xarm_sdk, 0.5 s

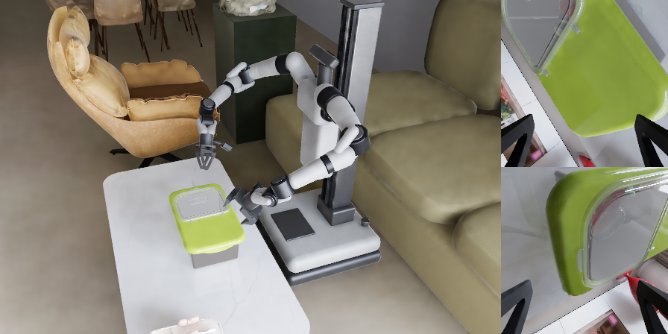R 486 -43 228, 27 48 -83, 3 86 51, 88. L 471 287 234, 44 -47 -77, -53 56 -64, 85. Camera 870 1480 1294, -30 -77 -56, -93 36 0
right.set_servo_cartesian([486.3, -42.8, 228.5, 148.4, 12.6, 170.2])
right.set_gripper_position(833)
left.set_servo_cartesian([470.7, 287.0, 234.3, -140.2, -0.1, -136.8])
left.set_gripper_position(805)

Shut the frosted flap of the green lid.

right.set_servo_cartesian([487.4, -44.0, 231.7, 148.6, 12.9, 169.9])
right.set_gripper_position(839)
left.set_servo_cartesian([472.7, 285.9, 243.5, -139.5, 0.6, -136.7])
left.set_gripper_position(850)
